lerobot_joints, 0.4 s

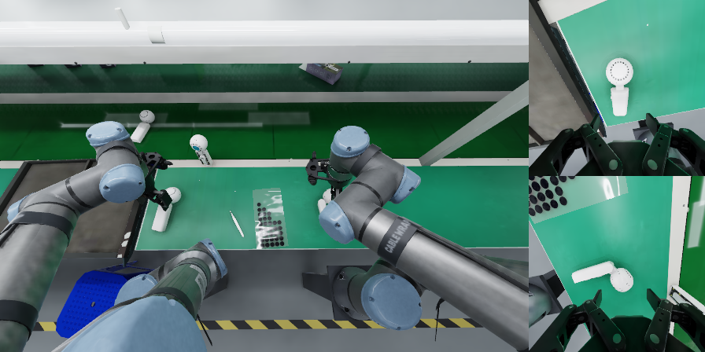R joints -50 -73 -136 -68 81 -40, 332 -257 101, 1 -21 -98, 98 -17 4, 87. L joints -57 -73 -135 -72 102 47, 272 387 107, -25 8 -96, -27 -96 -1, 88. Camera 70 3 748, 44 0 -90, 0 -100 0
{"right_j1.pos": -50.3, "right_j2.pos": -73.4, "right_j3.pos": -136.1, "right_j4.pos": -68.1, "right_j5.pos": 80.6, "right_j6.pos": -39.6, "right_grip.pos": 100, "left_j1.pos": -57.5, "left_j2.pos": -72.7, "left_j3.pos": -135.5, "left_j4.pos": -71.7, "left_j5.pos": 102.1, "left_j6.pos": 46.9, "left_grip.pos": 100}

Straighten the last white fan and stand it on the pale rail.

{"right_j1.pos": -49.5, "right_j2.pos": -72.8, "right_j3.pos": -137.4, "right_j4.pos": -66.8, "right_j5.pos": 80.1, "right_j6.pos": -43.1, "right_grip.pos": 100, "left_j1.pos": -56.1, "left_j2.pos": -72.5, "left_j3.pos": -136.2, "left_j4.pos": -71.3, "left_j5.pos": 102.0, "left_j6.pos": 46.2, "left_grip.pos": 100}
